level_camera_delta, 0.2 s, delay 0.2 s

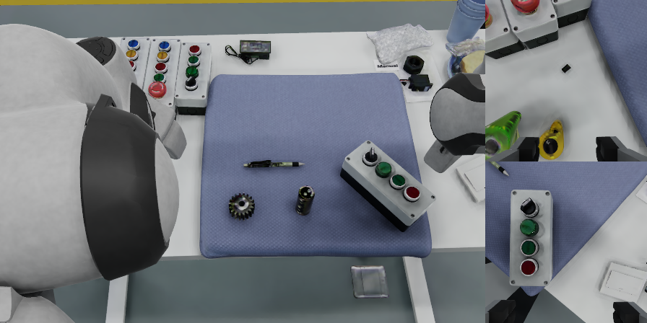R 365 679 438, 0 100 0, 76 0 65, 77. L -197 764 496, 4 99 11, 93 0 -36, 44. Camera 901, 0 86 52, 100 0 0

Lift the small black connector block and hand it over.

R500500500500500500501 L374532550509450498502
